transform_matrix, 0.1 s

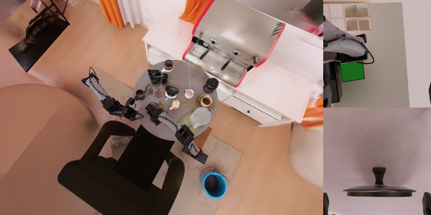R 80 54 48, -6 18 -98, -40 -90 -15, 95. L 5 96 398, 34 -92 19, -6 18 98, 98. Camera -78 -115 1263, 22 13 -97, 51 -86 0
right matrix: 0.914 -0.401 -0.060 0.080 -0.385 -0.904 0.184 0.054 -0.128 -0.145 -0.981 0.048; gripper: 0.095
left matrix: 0.939 -0.059 0.339 0.005 0.344 0.177 -0.922 0.096 -0.006 0.982 0.187 0.398; gripper: 0.098

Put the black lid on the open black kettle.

right matrix: 0.914 -0.400 -0.059 0.078 -0.386 -0.907 0.166 0.054 -0.120 -0.129 -0.984 0.030; gripper: 0.096
